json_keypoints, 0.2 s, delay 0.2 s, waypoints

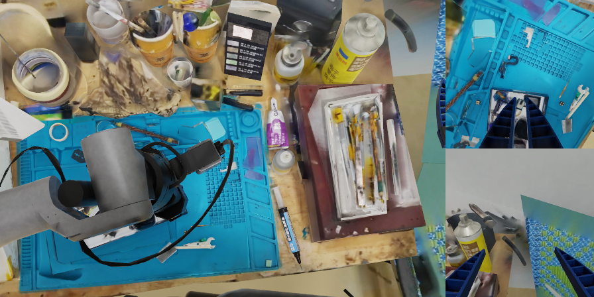R 439 -325 247, 94 25 -24, 26 -97 3, 102. L 271 124 56, 12 -17 -98, -81 -58 0, 13. Camera 159 28 1027, 19 2 -98, 9 -100 0
{"right": {"points": [326.3, -354.3, 276.3, 423.2, -265.8, 245.9, 454.8, -383.8, 249.1]}, "left": {"points": [256.7, 144.5, 173.3, 257.9, 113.8, 56.1, 285.0, 133.4, 56.0]}}

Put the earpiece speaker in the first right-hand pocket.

{"left": {"points": [275.7, 30.3, 173.9, 263.8, 3.7, 56.7, 290.3, 5.2, 56.7]}}
